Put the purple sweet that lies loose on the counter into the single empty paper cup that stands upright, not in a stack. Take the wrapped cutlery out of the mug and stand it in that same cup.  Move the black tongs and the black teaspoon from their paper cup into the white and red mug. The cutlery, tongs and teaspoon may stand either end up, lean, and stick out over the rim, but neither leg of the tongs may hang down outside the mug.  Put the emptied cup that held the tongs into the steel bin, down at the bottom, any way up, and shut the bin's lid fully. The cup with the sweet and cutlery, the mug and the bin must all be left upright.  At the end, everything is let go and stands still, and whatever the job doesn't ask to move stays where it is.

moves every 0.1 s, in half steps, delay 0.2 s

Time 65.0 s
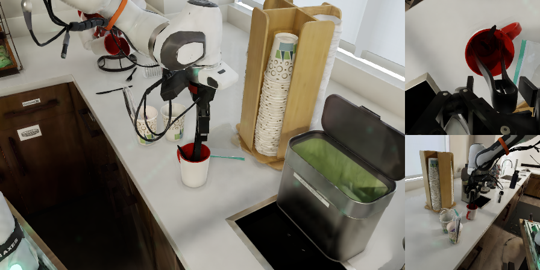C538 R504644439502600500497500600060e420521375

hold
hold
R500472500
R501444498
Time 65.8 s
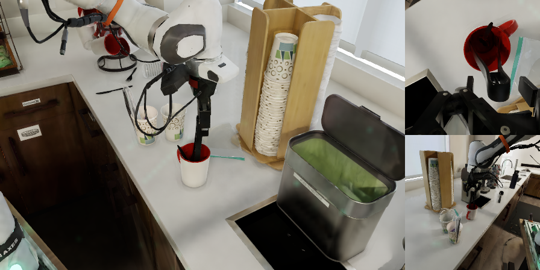C538 R505638440503600500497501600060e417521374

R464402560500506500493
R459428576500508500500
R461450580500508500500
R465470582497510501500
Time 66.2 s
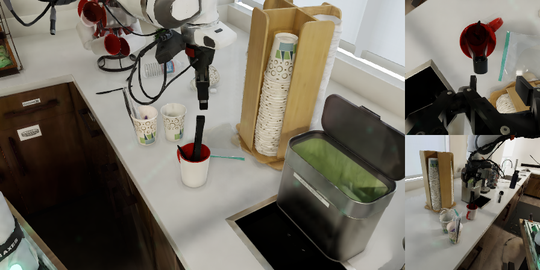C538 R504622444506600499498501600053e411519372

R469482582496510500500
R473490584496510500500
R475496588496508500495
R477500589497508498495
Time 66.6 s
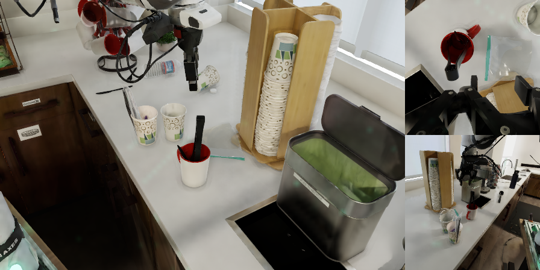C538 R497615458510600499504500600050e410519374

R479500589497508498500
R478508590497510498488
R478514590496510500488
R478518588496510500491
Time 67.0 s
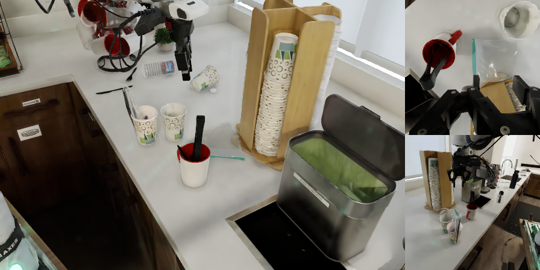C538 R492615471513599499508500600044e413521379

R480532584497510498500
R481542583497510498500
R484548578497510498500
R487560572498510496500
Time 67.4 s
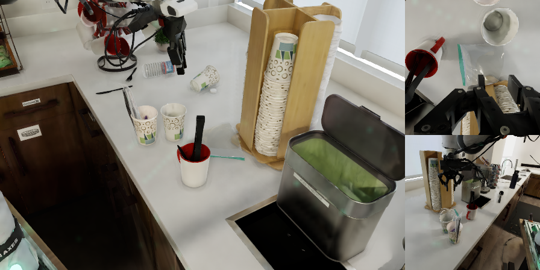C538 R488618484517599498512500599033e418524385

R491566567499510497500
R493568560499510497500
R499552547501508498500
R504544538501506498500
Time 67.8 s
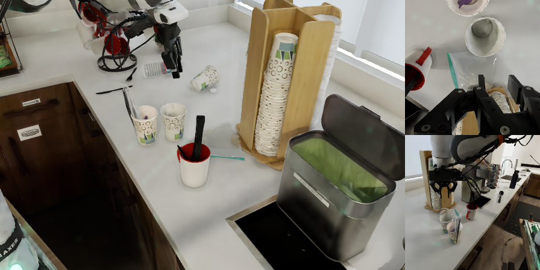C538 R484627494519598496517501598033e422528392

R507536530
R508532524499504497500
R508528521
R506524520
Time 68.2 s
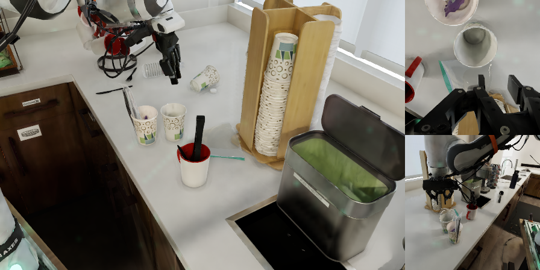C538 R483635498521598495520500598033e425532396

R505520518500504500500
R506518516
R506516516
R506518516498502499500
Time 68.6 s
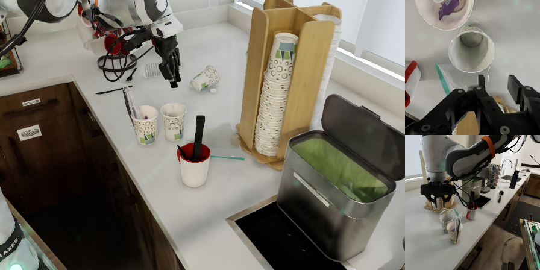C538 R482639500521598495522500598033e426534399

R508514514
R509510513
R508504510
R510502506
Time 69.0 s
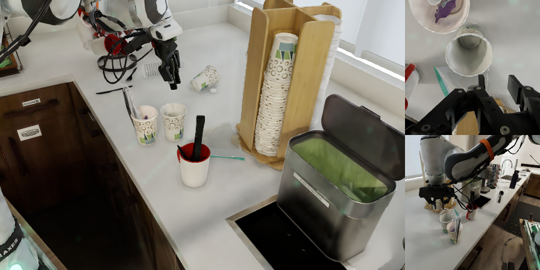C538 R482641502522597494523501597033e427535400

R510500506
R510500504
R507500504
R503502502
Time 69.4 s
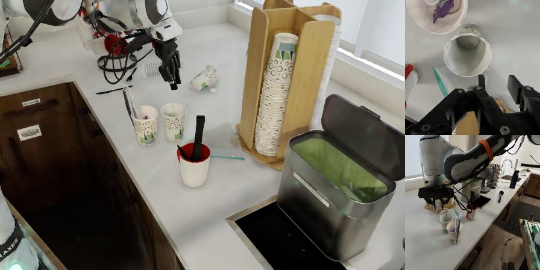C538 R482641502522597494523500597033e427535401

hold
hold
R498498496
R498498496
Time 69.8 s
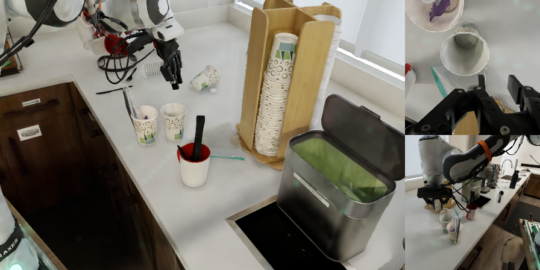C538 R483642503522597495523500597033e427536402

R498498496
hold
hold
hold
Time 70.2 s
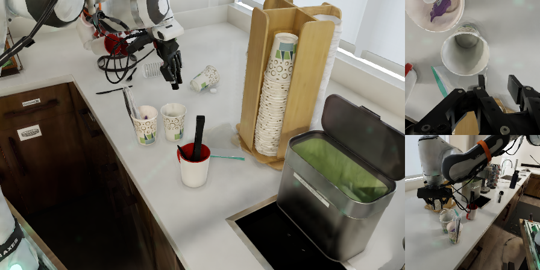C538 R483642503522597494523501597033e427536402

R498528499
R498558499
R498574499
R499592502
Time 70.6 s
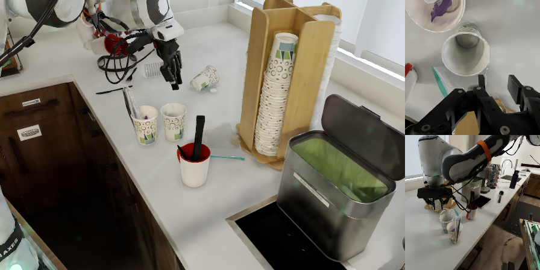C538 R483643503522597493523502597033e428537402

R501598503
R501584503505502496500
R501566503507502497500
R500542504507504497500
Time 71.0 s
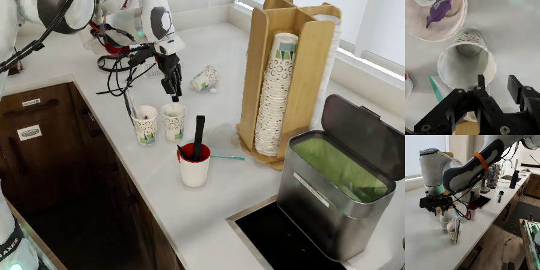C538 R483655502520598492522503598033e430540405

R498526503505504496500
R499514502505504496500
R498508503505504496500
R500504504505502496500
